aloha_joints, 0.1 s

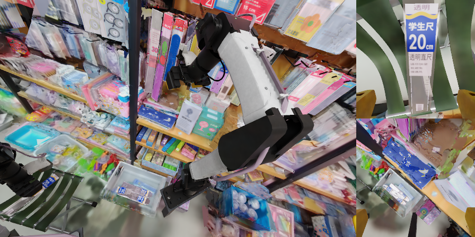R joints -13 77 97 -83 -6 -10, 279 -273 307, 47 1 -88, -1 -100 -1, 94. L joints 18 141 66 -15 -1 75, 327 343 -174, 0 2 -100, -83 -55 0, 79. Camera -73 3 563, 54 -47 -69, -45 -86 23
[0.315, 2.456, 1.144, -0.258, -0.009, 1.302, 0.84, -0.224, 1.348, 1.696, -1.444, -0.108, -0.178, 1.00]

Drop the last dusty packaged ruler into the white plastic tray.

[0.327, 2.509, 1.162, -0.248, 0.004, 1.315, 0.85, -0.224, 1.348, 1.696, -1.444, -0.108, -0.178, 1.00]
